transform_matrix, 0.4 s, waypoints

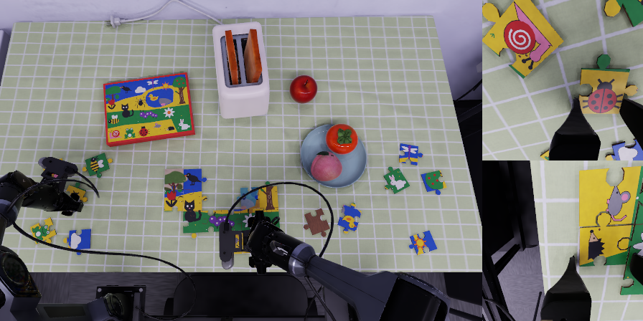R 148 -48 15, 0 -1 -100, 100 0 0, 64. L 260 450 10, 0 0 -100, -31 -95 0, 49. Camera 149 -3 848, 25 -1 -97, -2 -100 0
right matrix: 0.001 1.000 0.000 0.148 1.000 -0.001 -0.006 -0.048 -0.006 0.000 -1.000 0.015; gripper: 0.064
left matrix: 0.949 -0.315 -0.002 0.260 -0.315 -0.949 0.000 0.450 -0.002 0.001 -1.000 0.010; gripper: 0.049

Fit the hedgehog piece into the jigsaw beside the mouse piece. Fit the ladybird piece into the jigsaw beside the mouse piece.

right matrix: 0.077 0.997 0.001 0.160 0.997 -0.077 0.003 -0.085 0.003 0.000 -1.000 0.038; gripper: 0.069
left matrix: 0.974 -0.225 0.000 0.249 -0.225 -0.974 -0.001 0.414 0.000 0.001 -1.000 0.038; gripper: 0.042
